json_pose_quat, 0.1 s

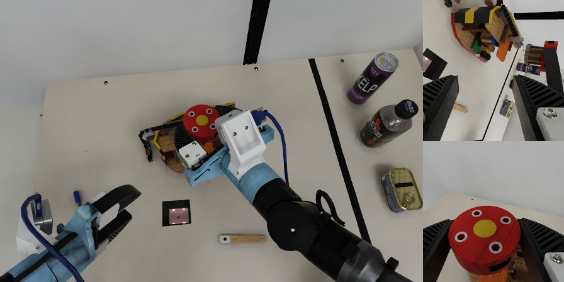R 358 -47 231, 83 44 -34, 44 -90 -10, 68. L 228 95 201, 61 -57 -55, 38 -41 83, 59. Camera 121 -39 710, 38 -4 -92, -11 -99 0
{"right": {"position": [0.358, -0.047, 0.231], "rotation": [0.167, -0.803, -0.156, -0.550], "gripper": 0.068}, "left": {"position": [0.228, 0.095, 0.201], "rotation": [0.430, 0.815, 0.334, 0.196], "gripper": 0.059}}

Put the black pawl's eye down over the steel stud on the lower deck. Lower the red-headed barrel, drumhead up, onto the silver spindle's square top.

{"right": {"position": [0.388, -0.043, 0.227], "rotation": [0.111, -0.793, -0.155, -0.579], "gripper": 0.027}, "left": {"position": [0.233, 0.117, 0.169], "rotation": [0.324, 0.880, 0.308, 0.163], "gripper": 0.054}}
